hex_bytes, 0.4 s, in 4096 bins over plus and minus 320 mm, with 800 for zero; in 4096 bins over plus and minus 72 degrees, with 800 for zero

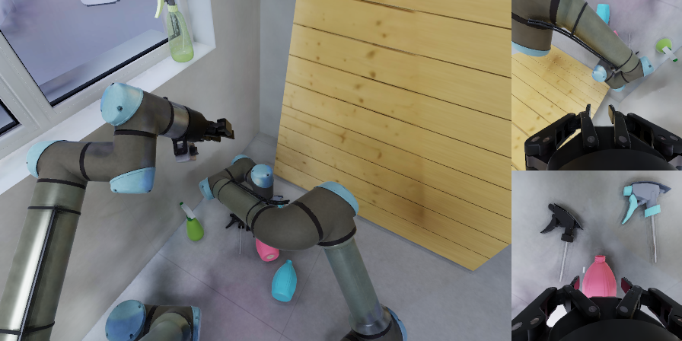R 32 1012 540, 5 98 -19, 97 0 24, 87. L -89 508 564, 50 70 51, -86 46 22, 41. Camera 1083, 0 76 65, 100 0 0

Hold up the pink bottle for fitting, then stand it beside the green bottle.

81580188080080080000080080080080080080087A
